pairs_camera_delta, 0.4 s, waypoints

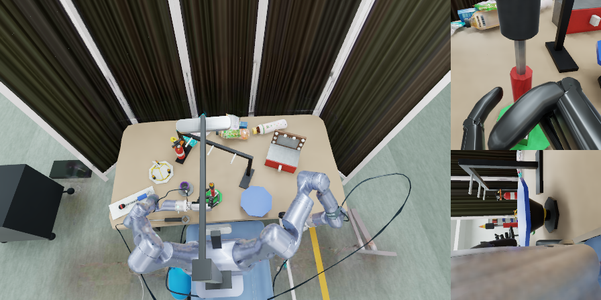R 272 326 1235, -81 -41 42, 15 55 82, 24, tips -10 95 126, -24 110 149, -27 73 96, -43 81 86, -57 79 69. L -65 224 1286, 48 -46 74, 85 46 -27, 51, tips 24 79 132, 44 120 146, 37 72 85, 53 78 76, 67 77 62. Camera 1331, -1 -48 -88

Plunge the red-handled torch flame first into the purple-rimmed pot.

R: position x=+1 y=+0 z=-1 rotation rx=-0.1 ry=+0.1 rz=-0.5 grip=+7 thumb thumb_x=+0 thumb_y=+0 thumb_z=-1 index index_x=+0 index_y=-1 index_z=+0 | L: position x=+0 y=-1 z=+0 rotation rx=+0.0 ry=+0.2 rz=-0.3 grip=-5 thumb thumb_x=+0 thumb_y=+0 thumb_z=+0 index index_x=+0 index_y=+0 index_z=+0
